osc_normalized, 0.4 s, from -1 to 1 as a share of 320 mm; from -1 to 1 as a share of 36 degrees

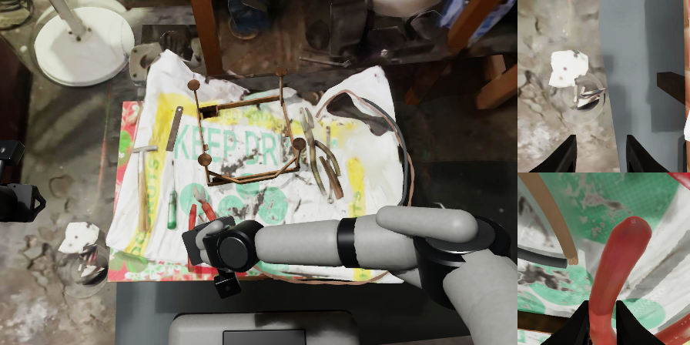R 350 100 60, 37 3 -93, -30 95 -9, 16. L 400 454 132, 27 -1 -96, -6 -100 0, 30. Camera 183 13 833, 37 -1 -93, -2 -100 0

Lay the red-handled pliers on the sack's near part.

[-0.002, 0.015, 0.001, 0.010, -0.006, -0.038, 1.00, 0.000, 0.000, 0.000, 0.000, 0.000, 0.000, 0.34]
